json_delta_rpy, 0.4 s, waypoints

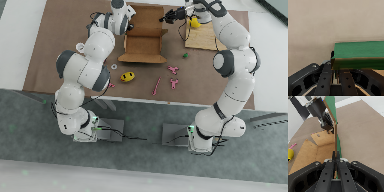R 666 -66 167, -13 91 -40, 95 1 -31, 4. L 621 177 81, 20 0 -98, -1 -100 0, 6. Camera -141 -8 1182, 26 1 -97, 8 -100 1

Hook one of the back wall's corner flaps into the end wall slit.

{"right": {"position": {"x": -0.3, "y": -0.5, "z": 0.2}, "rotation": {"roll": -0.2, "pitch": 0.3, "yaw": 0.1}, "grip": 0.29}, "left": {"position": {"x": 0.0, "y": 0.0, "z": -2.0}, "rotation": {"roll": 0.2, "pitch": -0.2, "yaw": 0.2}, "grip": 0.01}}
